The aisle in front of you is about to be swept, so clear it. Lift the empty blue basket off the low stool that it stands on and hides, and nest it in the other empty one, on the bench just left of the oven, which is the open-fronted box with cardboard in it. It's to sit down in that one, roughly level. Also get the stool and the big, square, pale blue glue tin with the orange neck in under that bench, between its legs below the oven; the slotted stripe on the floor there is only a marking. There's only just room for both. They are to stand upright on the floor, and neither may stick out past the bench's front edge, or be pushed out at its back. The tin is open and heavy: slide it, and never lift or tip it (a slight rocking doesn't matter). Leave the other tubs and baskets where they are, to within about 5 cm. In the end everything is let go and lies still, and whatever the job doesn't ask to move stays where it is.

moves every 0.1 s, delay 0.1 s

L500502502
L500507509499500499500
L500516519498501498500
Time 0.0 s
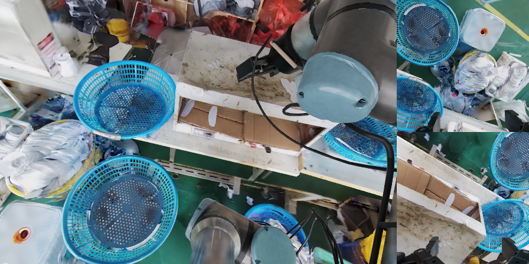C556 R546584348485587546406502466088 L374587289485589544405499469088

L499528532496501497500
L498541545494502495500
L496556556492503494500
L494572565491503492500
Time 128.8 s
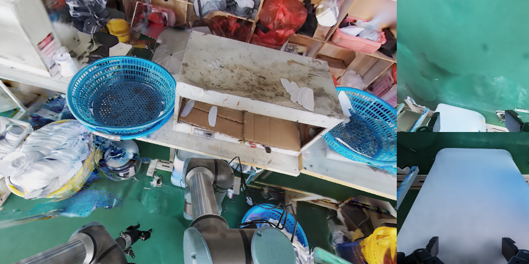C556 R539840385514571570402500519088 L464867301548573548413535534088

R504495523
R504495522502500500500
R504495521
R504496519
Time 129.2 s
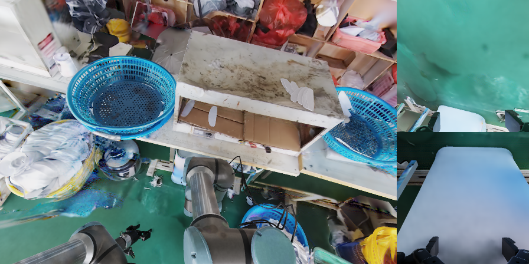C556 R540839389514570570402500519088 L464867301548573548413535534088

R504496518
R503496517
R503496516
R503496515
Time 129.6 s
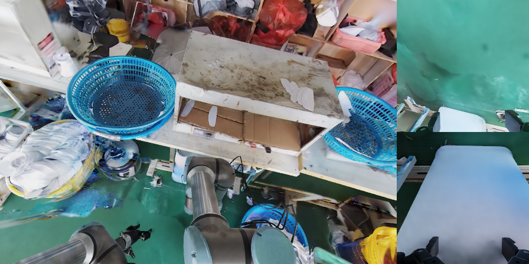C556 R541839392514569571402500519088 L464867301548573548413535534088

R503496514501500500500
R503496513
R502497511
R502497511
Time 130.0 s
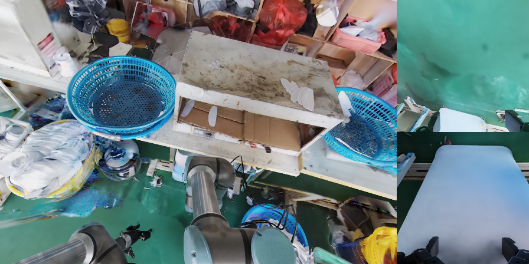C556 R541838395514569571402500519088 L464867301548573548413535534088

R502497510
R502497509
R502497509
R502497509
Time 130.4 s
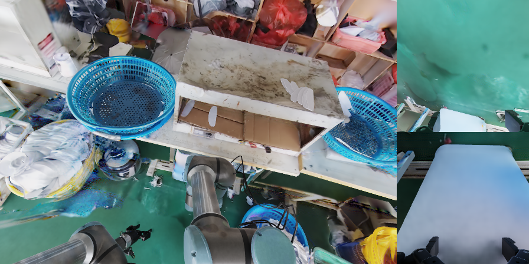C556 R541838396514569571402500519088 L464867301548573548413535534088

R502497508501500500500
R502497508
R502497508
R501497508
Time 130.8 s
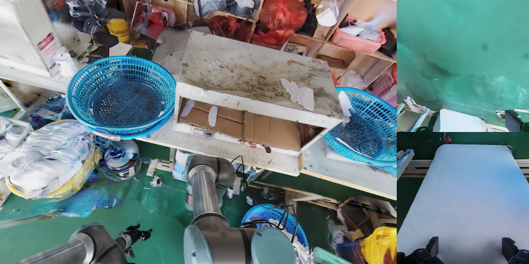C556 R542838398514569572402499519088 L464867301548573548413535534088

R501497507
R501498507
R501498507
R502497508
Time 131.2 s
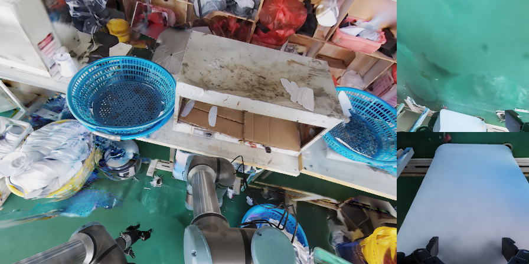C556 R542838398514568572402499519088 L464867301548573548413535534088

R502497508
R502497507
R501497506
R501497505
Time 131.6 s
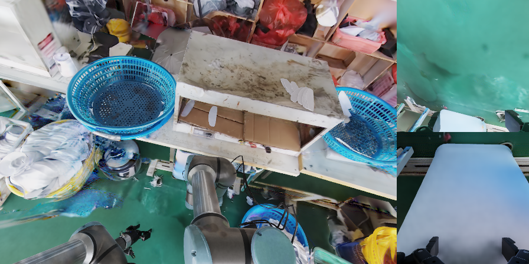C556 R542838399513568572402499519088 L464867301548573548413535534088

R501498504
R500500500
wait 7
R497488484
R494477468
R491465453
R489456445
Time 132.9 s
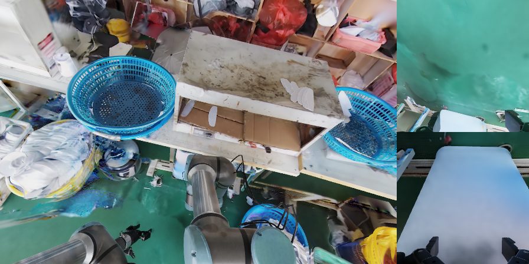C556 R541836396514568572402499519088 L465867301548573548413535534088

R491464456
R493473469
R496483483
R498491493
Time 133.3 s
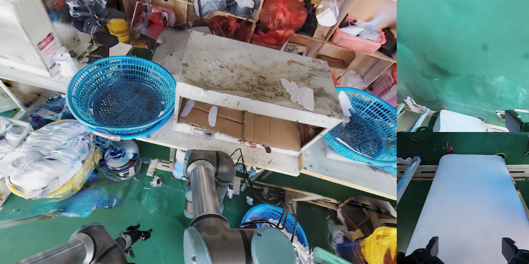C556 R539827384514568572402499519088 L465867301548573548413535534088

R499495498
R500497500
R500498501
hold
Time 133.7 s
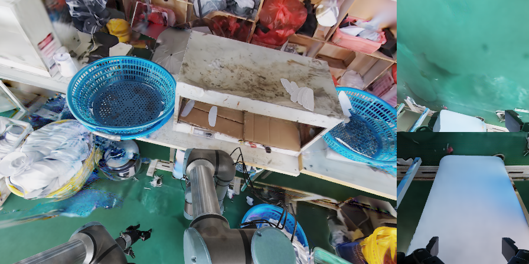C556 R539826383514568572402499519088 L465867301548573548413535534088

hold
hold
hold
hold
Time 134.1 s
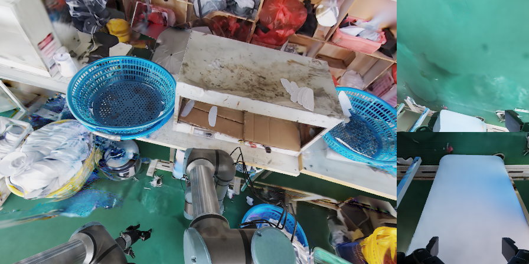C556 R539826383514568572402499519088 L465867301548573548413535534088

hold
hold
hold
hold
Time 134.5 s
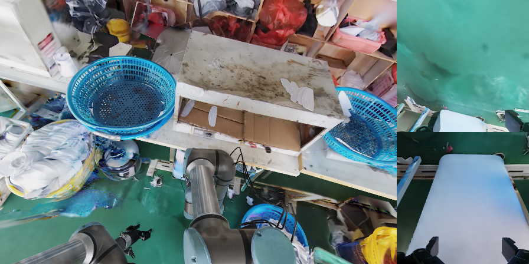C556 R539826384514568572402499519088 L465867301548573548413535534088

hold
hold
hold
hold
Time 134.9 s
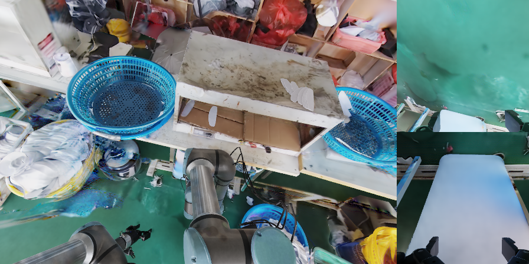C556 R539826384514568572402499519088 L465867301548573548413535534088

done
